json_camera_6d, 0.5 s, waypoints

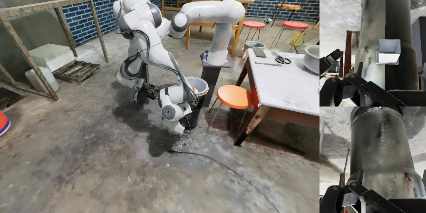R 153 46 994, 32 6 95, -86 -40 32, 88. L 4 -83 1057, 85 39 35, 0 -67 74, 87. Camera 984, 0 -73 -69
{"right": {"position": [0.153, 0.046, 0.994], "rotation": [-0.392, 0.917, 0.080, -0.862, -0.396, 0.317], "gripper": 0.088}, "left": {"position": [0.004, -0.083, 1.057], "rotation": [-0.525, 0.632, 0.570, -0.003, -0.671, 0.742], "gripper": 0.087}}

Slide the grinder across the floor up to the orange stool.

{"right": {"position": [0.156, 0.046, 0.995], "rotation": [-0.393, 0.916, 0.083, -0.860, -0.398, 0.320], "gripper": 0.088}, "left": {"position": [0.005, -0.085, 1.056], "rotation": [-0.525, 0.632, 0.570, -0.005, -0.672, 0.740], "gripper": 0.087}}
